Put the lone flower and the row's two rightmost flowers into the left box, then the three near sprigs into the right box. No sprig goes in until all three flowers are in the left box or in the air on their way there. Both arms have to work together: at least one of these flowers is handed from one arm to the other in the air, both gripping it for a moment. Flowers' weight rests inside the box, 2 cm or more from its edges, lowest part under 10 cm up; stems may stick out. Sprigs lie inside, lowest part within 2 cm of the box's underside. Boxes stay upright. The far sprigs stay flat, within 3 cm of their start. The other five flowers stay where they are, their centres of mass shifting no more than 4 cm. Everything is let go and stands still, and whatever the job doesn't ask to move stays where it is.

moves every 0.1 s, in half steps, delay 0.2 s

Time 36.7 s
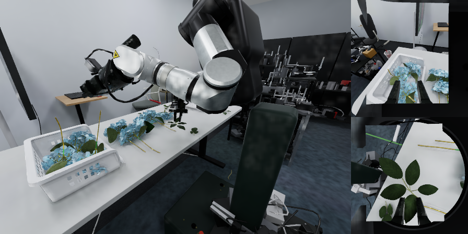C522 R503586451488588455404501527022e563513512 L415527382419550531539506592035e523513334

R500490504 L478460505496502484500
L490484502499500492500e467488503
L496494500e489502505
hold
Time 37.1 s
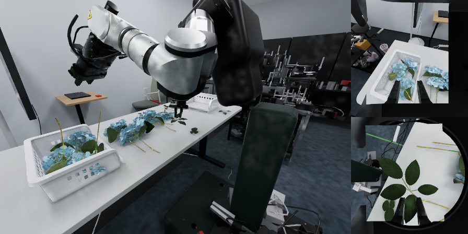C522 R504581454488588455404500527022e564511516 L411518384430564532542501591035e503502328

hold
hold
R507498517500508500490
R514498533498516501490
R530496572496532502490
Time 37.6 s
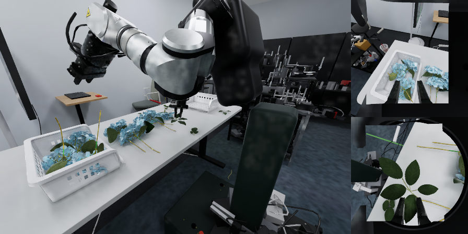C522 R504581454487588455404500528022e566511517 L410517384430564531541501591035e502502328

R543494599496546502490
R554494618498552501490
R558494619496554502490
R559494625497556503490e632472521
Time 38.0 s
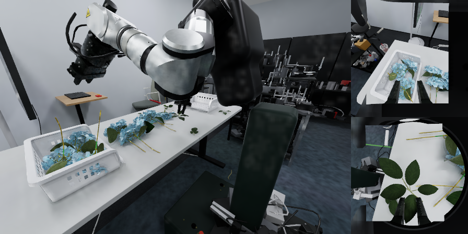C522 R508580466477587457412500547022e578509523 L410517384430564532541500591035e502502328

R560494624499556503490e626468510
R560494622496556502490
R560494622497554503490
R560494624499554503490
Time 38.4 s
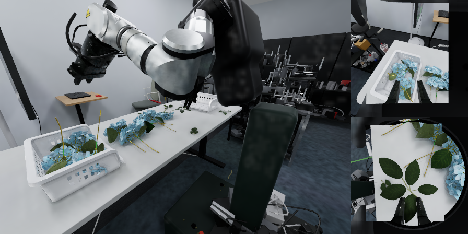C522 R520577494458585469441500581022e605502529 L410517384430564532541500591035e502502328

R562494624501554502490
R559498625501554502490e567464485
R559502625501554502490e557476481
R557506626500556504490
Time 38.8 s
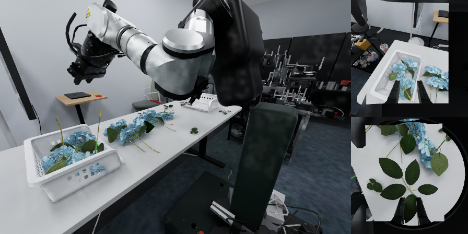C522 R529576515448584484472501596022e620492529 L410517384430564532541500591035e502502328

R555508627502556504490
R555510627502556504490
R552508626502554504490
R552510626502554504490
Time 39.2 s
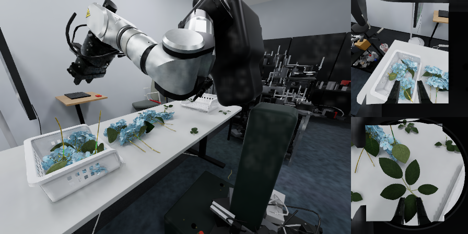C522 R540576541443582506511501599022e629488525 L410517384430564532541500591035e502502328

R550508624502556504490e508540477
R549508623503556503490e500550478
R549510623502556506490
R545516618504554505490
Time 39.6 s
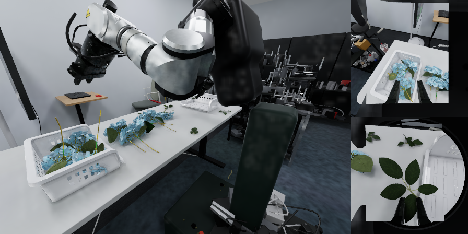C522 R552577570450580532553500585022e631493522 L410517384430564532541500591035e502502328

R539520614504556505490
R519552587504554505490
R504582568503554503490
R489598535500542504490
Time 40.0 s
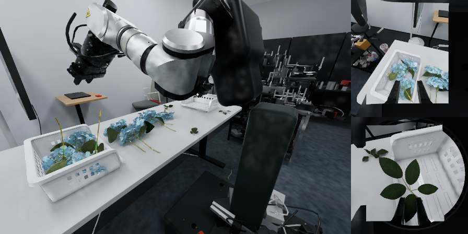C522 R561580591462578549579499562022e627501520 L410517384430564532541500591035e502502328

R481594521500530504490
R486576512499516503490
R487562505498506501490
R493540505
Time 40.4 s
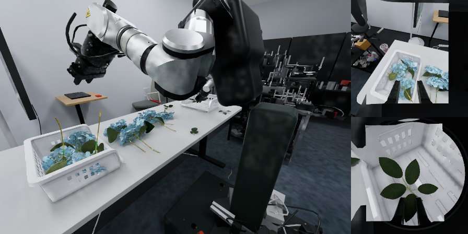C522 R561599602479576561594499534022e606516517 L410517384430564532541500591035e502502328

R493528499
R494512500500500500516
R495506498500500500516
R497502497500498500513
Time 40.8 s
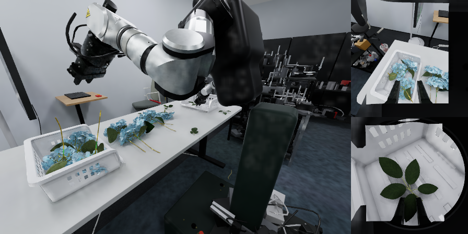C522 R561606604480577561595500532023e595518518 L410517384430564532541500591035e502502328

R498502496
R498502496
hold
hold
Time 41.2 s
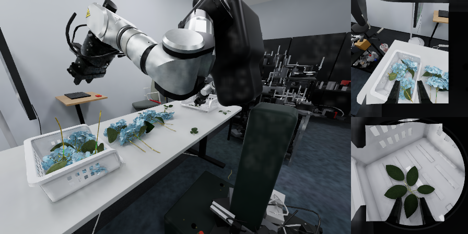C522 R560606603479577561595500532036e595518518 L410517384430564532541500591035e502502328

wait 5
R501488497
R503476492
R509446481500494500500
R514426470498488501500
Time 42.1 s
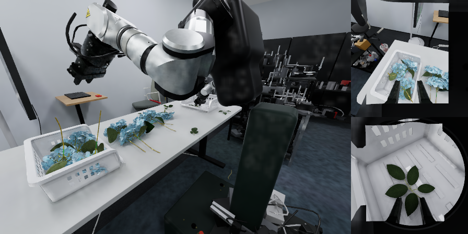C522 R560606603479577561595500533036e596518518 L410517384430564532541500591035e502502328

R518406460497470499500
R522400450494454496500
R521410437495444493500
R515426427497442493500e582398514
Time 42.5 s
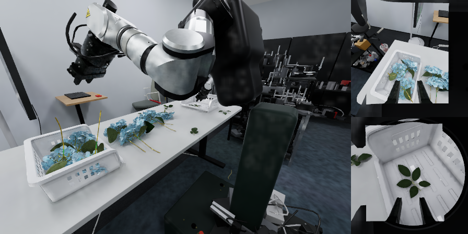C522 R561590595470578555589502547036e618511517 L410517384430564532541500591035e502502328

R504460405494442492524e556420505
R492482393494442492524
R486496382494442492513
R485502381496442491500
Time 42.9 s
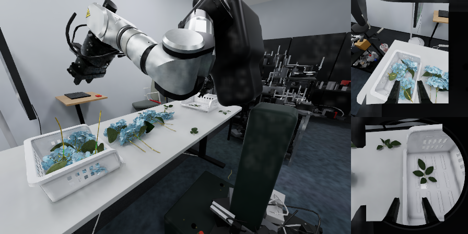C522 R562577581456581538566500575047e633494520 L410517384430564532541500591035e502502328

R482502380497442493500
R480502378497442493500
R480502378498442490500
R480502378498442490500
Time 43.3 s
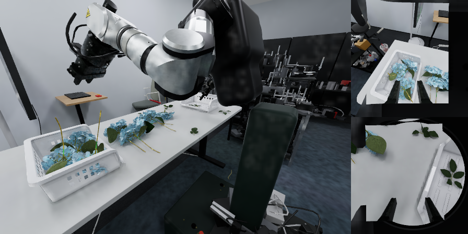C522 R558577554449585513523499597060e636484522 L410517384430564532541500591035e502502328

R472504382500442494500
R469512383500442494500e485540500
R462522384501440493500e472564496
R456528384502442495500
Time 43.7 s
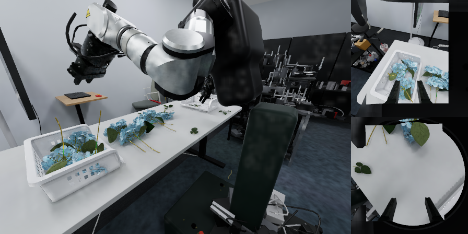C522 R554579529454589492481500598060e633485523 L410517384430564532541500591035e502502328

R452530386502442495500
R452530384502440495500
R450530384503440497500
R452530384503440497500
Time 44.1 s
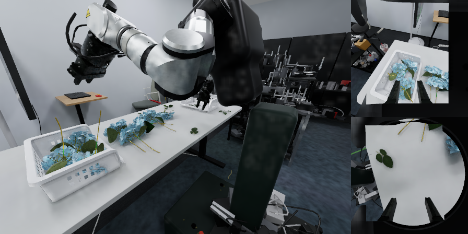C522 R547585507467592477442500582060e625498523 L410517384430564532541500591035e502502328

R456530388503444497500
R456530395506446498500e412568472
R467522421504460498500e433548474
R476512443500474500500
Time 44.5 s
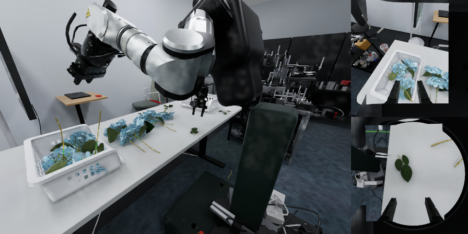C522 R540591487480593469417501555060e612511521 L410517384430564532541500591035e502502328

R488506477502486499500
R494502492
hold
hold
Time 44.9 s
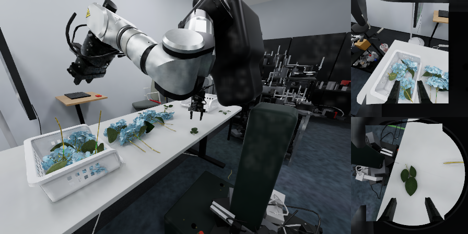C522 R536594475488594468407501536060e601518517 L410517384430564532541500591035e502502328

hold
R497508497
R494518492
R490538482
R489554474499500503500
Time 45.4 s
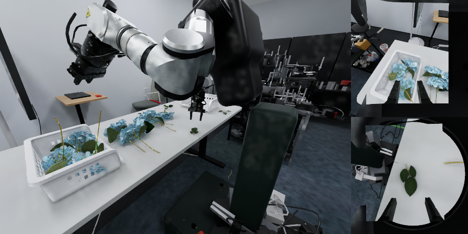C522 R536595475488594468407501536060e600519516 L410517384430564532541500591035e502502328

R492554475
R496550480
R497540488e482506494
R500534494e484500502
